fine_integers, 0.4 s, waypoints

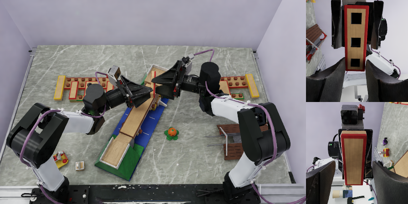R 340 -34 236, 32 94 -7, 3 -8 -100, 59. L 311 -10 233, 45 -89 9, -3 9 100, 31. Camera -189 9 974, 52 -4 -85, -2 -100 3
33956,-3414,23648,-16314,2250,-2969,5921,31086,-996,23279,14470,3575,3637,3141

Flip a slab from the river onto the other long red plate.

34275,-3229,23670,-16381,2328,-2939,5988,31086,-996,23279,14469,3576,3635,0
